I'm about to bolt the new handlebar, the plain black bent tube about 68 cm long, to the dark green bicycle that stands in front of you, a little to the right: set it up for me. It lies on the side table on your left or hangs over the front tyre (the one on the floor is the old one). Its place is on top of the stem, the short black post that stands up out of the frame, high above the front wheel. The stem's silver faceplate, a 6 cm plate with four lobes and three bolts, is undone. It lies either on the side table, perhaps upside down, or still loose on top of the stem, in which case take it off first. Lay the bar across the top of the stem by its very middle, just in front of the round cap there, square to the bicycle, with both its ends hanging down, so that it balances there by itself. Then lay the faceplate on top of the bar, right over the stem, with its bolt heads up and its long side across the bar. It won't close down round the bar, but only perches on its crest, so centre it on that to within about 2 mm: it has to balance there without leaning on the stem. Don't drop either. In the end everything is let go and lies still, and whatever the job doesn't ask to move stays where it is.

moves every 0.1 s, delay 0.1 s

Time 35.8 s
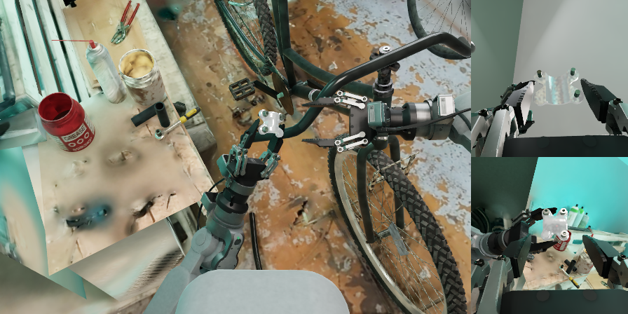C561 R521680366401508508505465594066e634655282 L511680368543430557425438480058e431752248

R480502501500500499500
R484502501
R490500500
R492500501
R492500501e499505503
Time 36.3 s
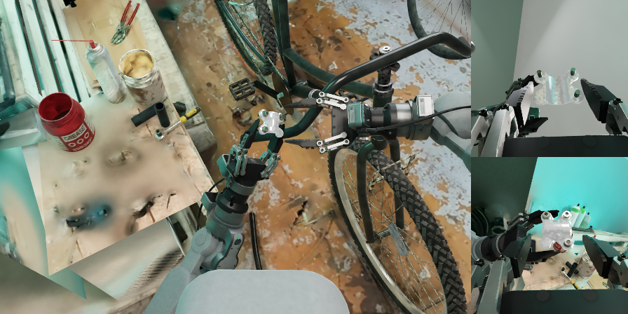C561 R515681366401509508504465594066e633654285 L511680368543430557425438480058e431752248

R491500501e499506504
R493500501
R493500501
R492501501
R493500500
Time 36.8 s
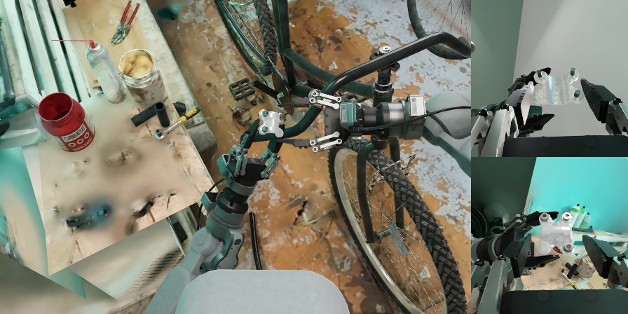C561 R511681366401509508504465594066e632656286 L511680368543430557425438480058e431752248

R497500500500500500460
R499500500500500500460
R499500501500500500460
R499500501500500500460
R499500500500500500460
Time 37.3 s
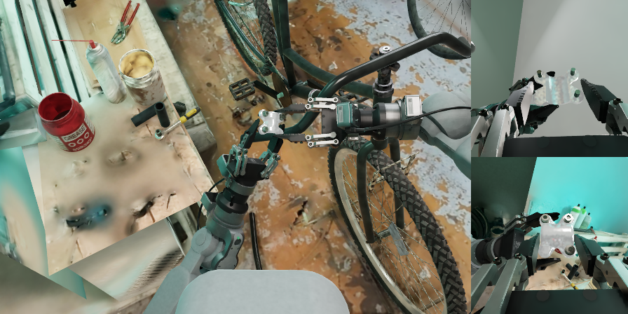C561 R510681366401509508504465594046e632656287 L510680368543430557425438480058e431752248

R500500500500500500460
R500500501
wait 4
L500500500500500500523
L500500500500500500523
L500500500500500500521
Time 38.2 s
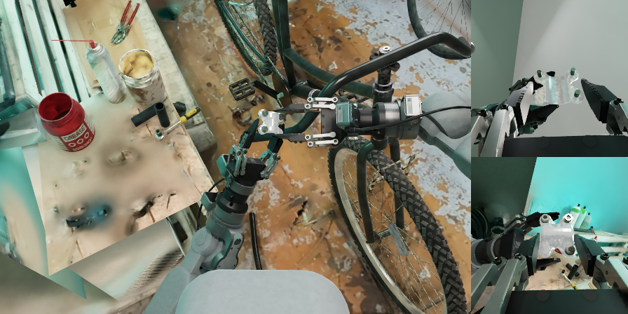C561 R510681366401509508504465594046e632655287 L510680368543430557424438480072e431752248

L500500500500500500508
hold
hold
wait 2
L497506496
L493511491
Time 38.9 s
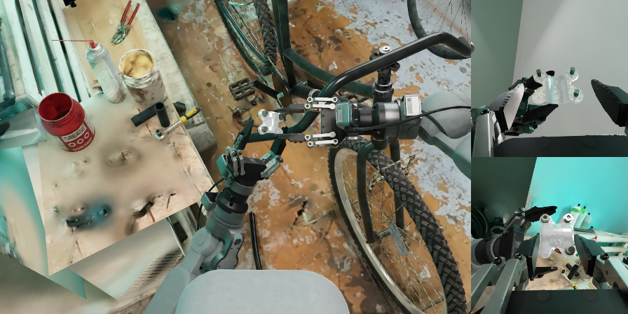C561 R510681366401509508504465594046e632655287 L510680367543429556424438480080e428751246

L488523479e472491481
L483530469499500502500e465487471
R504499503498503498490 L491529457497501504500
R509498506496505497490 L495520450495502505500
R521493512492511494490 L497511453496502504500
